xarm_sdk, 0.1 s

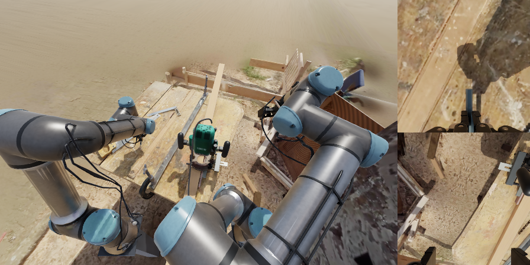R 372 -368 427, 46 0 -89, 0 100 0, 87. L 533 316 61, -1 0 -100, -8 100 0, 7. Camera -127 -39 923, 64 -2 -77, -1 -100 2
right.set_servo_cartesian([372.4, -367.5, 426.7, 179.8, 27.2, 179.9])
right.set_gripper_position(843)
left.set_servo_cartesian([533.4, 315.7, 61.5, 180.0, -0.6, -175.2])
left.set_gripper_position(71)

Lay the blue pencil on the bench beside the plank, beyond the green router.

right.set_gripper_position(850)
left.set_servo_cartesian([534.6, 315.1, 70.8, 180.0, -0.3, -175.3])
left.set_gripper_position(2)
